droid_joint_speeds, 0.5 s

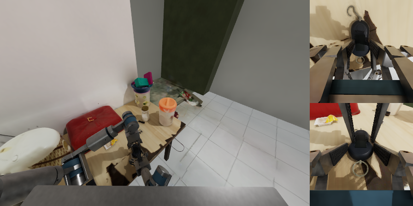R joints 112 -104 -145 -73 -22 50 40, 415 138 19, 73 37 -58, 45 -89 0, 69. L joints -120 -94 145 -87 -23 106 -86, 433 141 40, 1 -2 -100, 45 -89 2, 42. Torso joints 28. Base. Camera 49 1 777, 79 0 -61, 1 -100 0

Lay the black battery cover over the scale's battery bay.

[0.00, 0.00, 0.00, 0.00, 0.00, 0.00, 0.00, 0.70, 0.00, -0.01, 0.00, -0.01, 0.00, 0.03, 0.00, 0.55, 0.000, 0.000, 0.000, 0.000]
